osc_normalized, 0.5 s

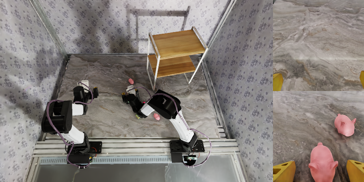R 377 48 19, 87 31 -38, 33 -94 0, 64. L 378 329 70, 87 5 -48, 5 -100 -1, 93. Camera -167 0 959, 51 -1 -86, -1 -100 0

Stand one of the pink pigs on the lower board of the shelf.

[-0.005, -0.004, 0.006, 0.019, -0.005, -0.030, -0.38, 0.000, 0.000, 0.000, 0.000, 0.000, 0.000, -1.00]
